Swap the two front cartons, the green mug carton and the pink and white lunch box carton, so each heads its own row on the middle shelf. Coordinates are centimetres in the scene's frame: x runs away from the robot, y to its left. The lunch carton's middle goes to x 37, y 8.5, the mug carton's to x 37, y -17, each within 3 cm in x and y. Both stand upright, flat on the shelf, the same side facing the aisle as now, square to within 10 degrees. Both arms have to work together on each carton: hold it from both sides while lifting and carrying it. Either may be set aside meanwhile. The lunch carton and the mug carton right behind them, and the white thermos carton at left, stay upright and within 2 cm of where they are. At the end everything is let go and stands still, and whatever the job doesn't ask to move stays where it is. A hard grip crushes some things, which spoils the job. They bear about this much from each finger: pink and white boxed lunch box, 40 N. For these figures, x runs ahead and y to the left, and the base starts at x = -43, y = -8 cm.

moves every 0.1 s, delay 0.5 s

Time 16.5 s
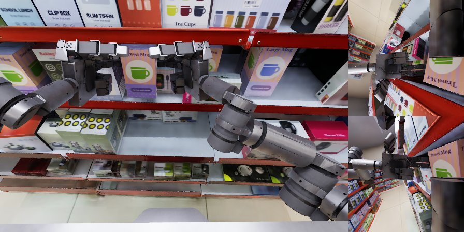C549 R488570367403491478518411458162e586589292 L463570365600503509493586550168e382584293 E500548

R507500478500501500500 L508500478500502500500
R511501469 L510500469500503500500
R512501465 L512499465500503499500
R513500462 L513499463501503499500e513506500
R513501462500501500500 L513500462501503500500e514505500
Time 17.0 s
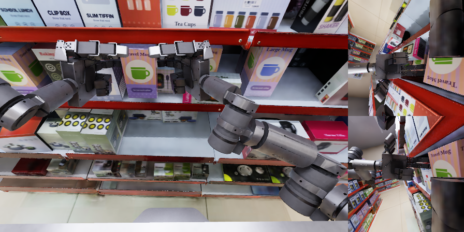C549 R489570363403491479517411458162e587591291 L464570362600503509493586550168e383584294 E500548

R512502462 L514501462500504499500
R512509470e512512492 L513508470500503499500
R511516477e516513492 L512515478
R511528487 L512527486
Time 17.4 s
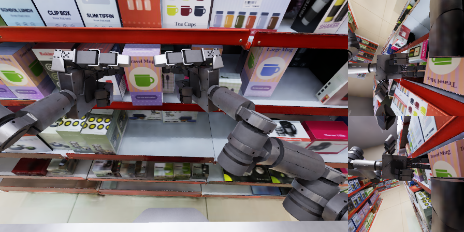C549 R494569350402491480517411457162e590597288 L469569349600502506495586551168e386584294 E500548

R510538494 L512537493
R512549498 L513547496
R514556499 L514554497e496522486
R515558500 L515557497e497520486
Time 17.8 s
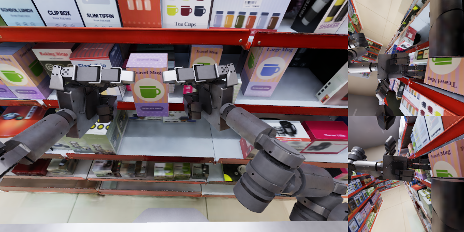C549 R501574336402491481517411457162e596604282 L475574336600500503498586551168e391587293 E500548

R515558500 L514557499
R514558500 L514557497
R514558499 L514557497
R515557499 L515557497
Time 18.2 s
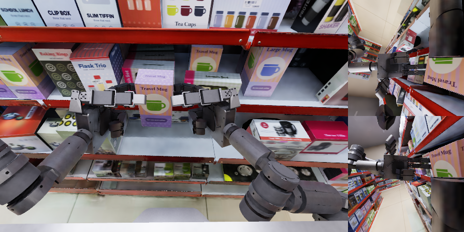C549 R506594335402491480517411457162e607612274 L480594335600500503498586551168e392595288 E500548

R515558500 L514557498
R514556499 L514555498
R514555499 L513554498
R511545503 L511545501
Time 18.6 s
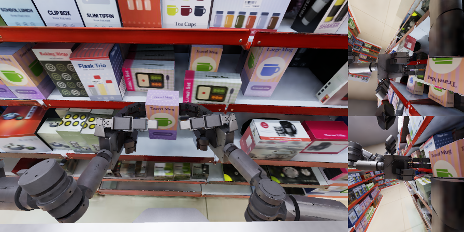C549 R511616335402490480517411457162e617615266 L485615335600501503498586552168e393603282 E500549

R508536507 L509536505
R504523513 L506523513
R501514519 L503513519
R500513518 L500513518
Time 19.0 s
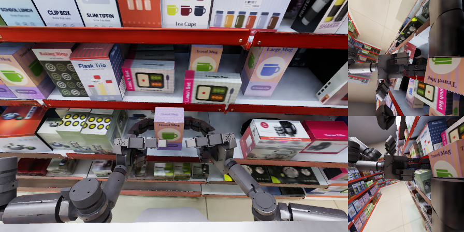C549 R517639335402490481517411457162e621616262 L491639335600501502498586551168e399610274 E500549

R499516514 L500516514
R499519507 L501519507
R500522503 L500522502
R499520500 L500520499
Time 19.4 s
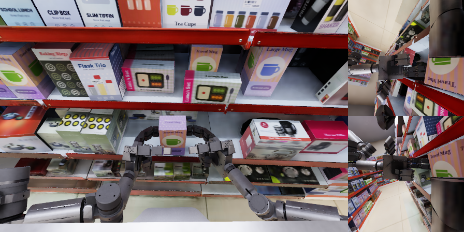C549 R520651341402491481517411458162e618616264 L493651339600502502498587550168e406612271 E500549

R499516500 L500516499
R499512499 L502512499
R498509499 L502509499
R499505500 L501505500e501503495
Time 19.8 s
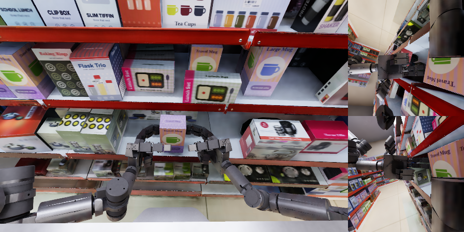C549 R520659344402491481517411458162e613615268 L493659344600501502498586551168e410611270 E500549

Le498503496
hold
hold
hold
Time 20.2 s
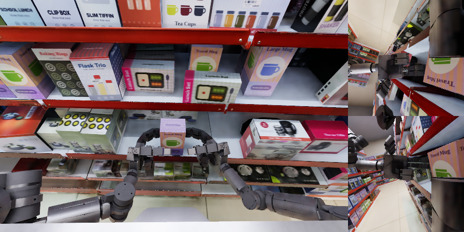C549 R520664344402491481516411457162e609615268 L493664343600502502497586551168e415612267 E500549

R502500500 L497500501
R506500502 L493500502
R511500502 L489500503
R514500502 L486501504
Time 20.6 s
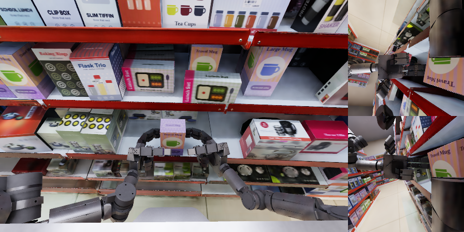C549 R520664344402491480516411457162e609615269 L493664344600502502498586551168e414612267 E500549

R516500500 L484500501500501500500
R516498498 L483497499
R509490496500502499500 L486489498500502499500
R503483496500504499500 L490483497500503499500
R499473495500506500500 L488473496500504498500
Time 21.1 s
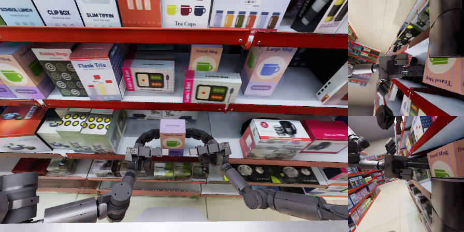C549 R523664344403491479517411457162e613615269 L490664343600501500499586551168e408613268 E500549

R497467493499507498500 L487466495500506497500
R498463492499507499500 L487463496500506497500
R499462492499506500500 L487462497501506498500
R509462495499505500500 L495461498501505498500
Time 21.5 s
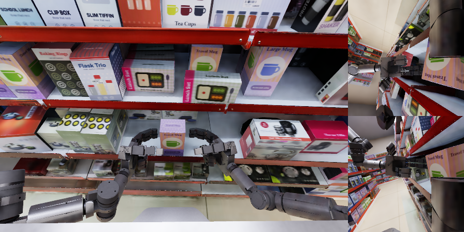C549 R526660343402493482514411457162e618615266 L485660342600500497502586550168e398612270 E500549

R516462495500504500500 L502463499500504499500e485487508
R532464498500503500500 L513464502e498491509
R543465498500502500500 L521463504500501499500
R549465500e537487482 L525463503501502499500
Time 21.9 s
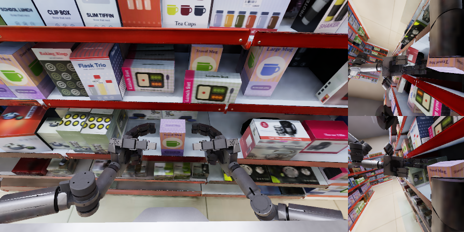C549 R525644340400497491507411455162e623617260 L480644340599496488510586550168e385607275 E500549

R551466500500502500500e538484481 L526462504
R550466500 L527463504500502499500
R548466499500502500500 L527463504
R540471500 L521469505
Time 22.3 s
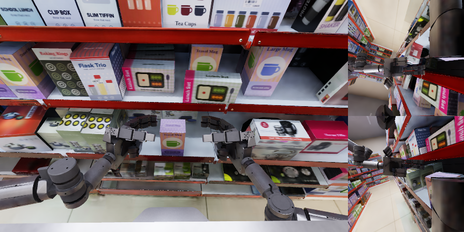C549 R541626339400498496504411455162e635613254 L486627340599496483512586549168e382601281 E500549

R533476501 L517475504501502500500
R522484503500502500500 L511482507
R514490505500503499500 L507488510500502499500
R507493507500502500500 L503492513
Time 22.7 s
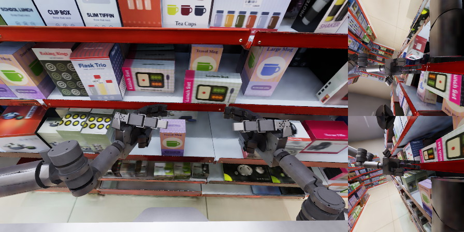C549 R559613340400497499503411455162e648606249 L496614342598496481513586549168e388596286 E500549

R502495508500502500500 L499495515500502500500
R501495508500502500500 L498496514
R501495508500502501500 L498495515500502500500e496501500
R500496508500502500500 L498496514e496502499
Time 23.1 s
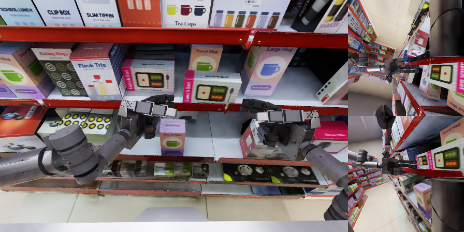C549 R569606341400497501502410456162e655600246 L501605345598495479515586549168e393592290 E500549

R500496508500502500500 L497496515500501499500
R500497506e493507503 L498498510
R499498503e494507500 L498498507500501500500
L499499503
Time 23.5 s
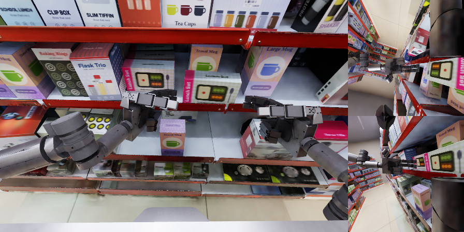C549 R571603345400498505500410456162e654600249 L502602352597495474517585549168e392589292 E500549

Le501505498
Le501506497
hold
hold
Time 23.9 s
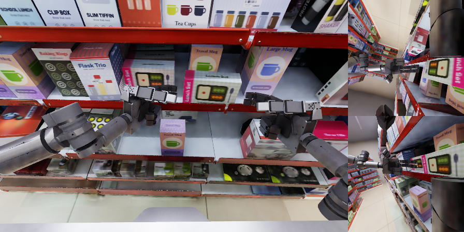C549 R571602347400498506499410455162e653602250 L501602355596495473518586548168e391589292 E500549

hold
hold
R501501506 L501500504
R502501512 L502500507
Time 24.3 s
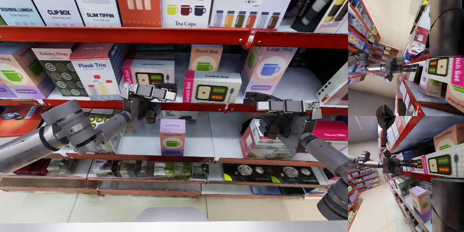C549 R571602347400497506499410455162e652602251 L501601356596495473518586548168e391589292 E500549

R504500523 L502501513
R505500531 L503501518
R505499530 L503500520
R503498527 L503500521500499500500e512503499
R497499518 L508500514e515506498
R491499510 L511500507
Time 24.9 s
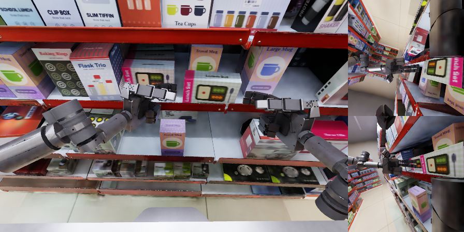C549 R572603354400498506499410456162e651602254 L501603360596495473518586548168e392589292 E500549

R489499505 L512500501
R490499502 L511499498
R494500501 L506500499
R498500500
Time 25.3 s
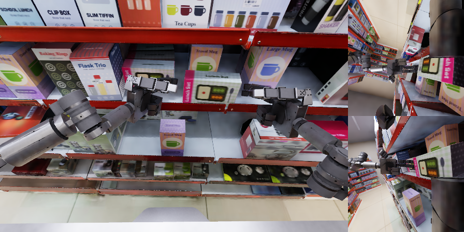C549 R573603364400498507499410456162e649602260 L502601368597495474517585549168e396588292 E500549

hold
hold
hold
R496501499 L504500498
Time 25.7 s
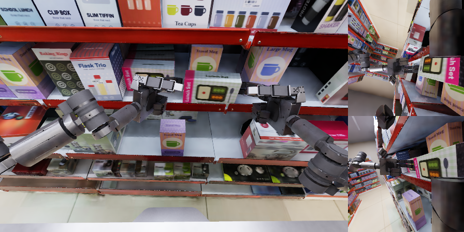C549 R568602365400497506500410456162e646603263 L507601367596495473518586548168e401589292 E500549

R491500498 L507500495
R488500497 L510500493
R487500497 L512500493
R492493498 L507494496
R496487499 L503488498
R498479499 L501480499e501498501
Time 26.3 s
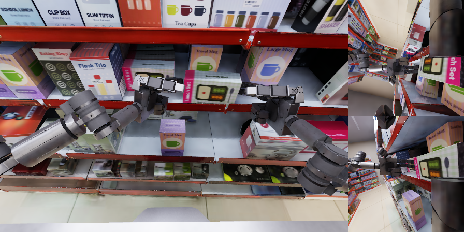C549 R567603365400498508499410456162e645603264 L509602366596496474517586549168e402589292 E500549

R499473499 L501472499e502497502
R499477500 L501477500
R499484500 L500483500
R499491499 L500492499
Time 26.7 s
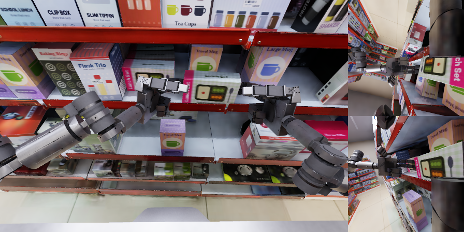C549 R564599364400498508498410456162e643603266 L510599366597496475516586548168e404589292 E500549

R499497499 L501498500
hold
hold
hold
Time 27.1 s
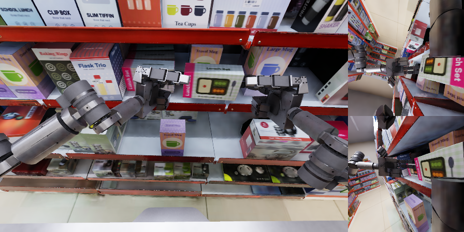C549 R564591364400498508498410456162e643601269 L510591366597495475517586548168e404587293 E500549

R498500502500498500500 L500499497500498500500
R498500503500496500500 L499500495500496500500
R496500506500494500500 L498500494500494500500
R494501510500492500500 L496501493500492500500
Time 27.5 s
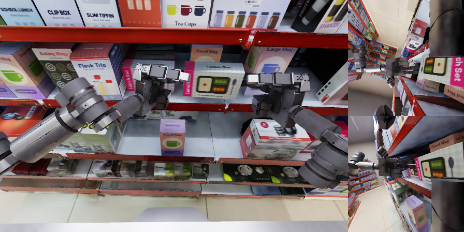C549 R564590364400498508499410456162e643600270 L510591366597495475517586548168e405587293 E500549

R484500508501494500500 L485500494500495500500e496513494
R475500505501497500500 L476500496500497500500e482512496
R461500501 L462502500
R452500500 L454501499
R448498498 L449501502
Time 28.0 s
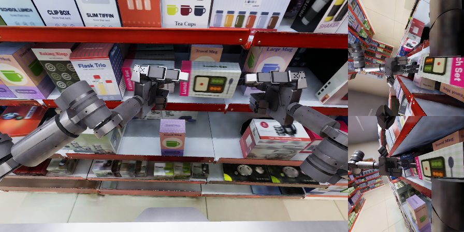C549 R562591367400497498503410456162e643599272 L509590364599495485512586550168e404589292 E500549

R448498498 L450500501
R448499499 L449501502
R448499499 L449501501
R450499498 L450501501
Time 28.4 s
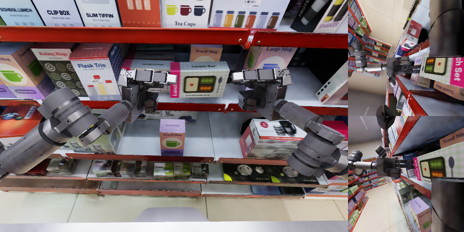C549 R547591368400498496504410456162e634600278 L494590362599495487510586550168e394592290 E500549

R451498498 L452501501
R462503498 L463505501e469497482
R471507498 L473510501e479501484
R484514499e486507494 L486515500
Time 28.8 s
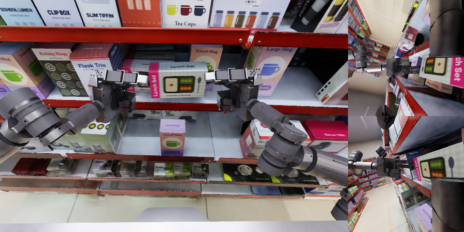C549 R526591368400497496504410456162e617600285 L473590362599495487511586550168e374589287 E500549

R494519498e494511491 L495520500
R499518499 L500519500
R500516499 L501516500
R500512500 L501512499
